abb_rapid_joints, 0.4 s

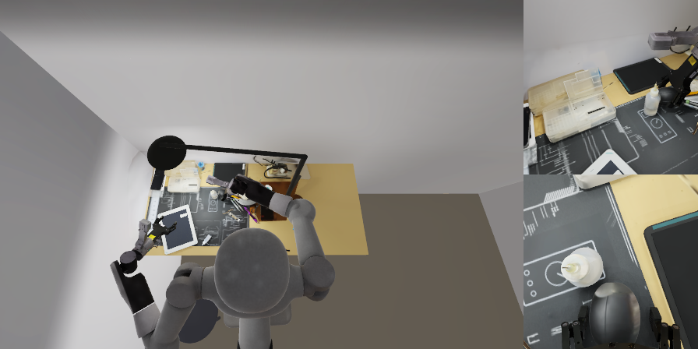R joints 65 -3 -88 -57 57 53 9, 446 174 32, 16 40 -90, 93 -37 0, 69. L joints 52 25 -58 -118 -24 24 -60, 258 436 174, 75 -31 -58, -40 -92 -2, 69. Camera 79 -25 1312, 35 -2 -94, -2 -100 1
T_ROB_R: MoveAbsJ [65.2,-3.2,-87.6,-57.2,57.2,53.3,9.0], vmax, fine, tool0;
T_ROB_R: g_MoveTo 69.4;
T_ROB_L: MoveAbsJ [52.4,25.5,-57.8,-117.8,-23.9,23.6,-59.7], vmax, fine, tool0;
T_ROB_L: g_MoveTo 69.4;

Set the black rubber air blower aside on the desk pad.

T_ROB_R: MoveAbsJ [65.0,-3.9,-87.7,-56.3,57.2,53.3,9.2], vmax, fine, tool0;
T_ROB_R: g_MoveTo 46.6;
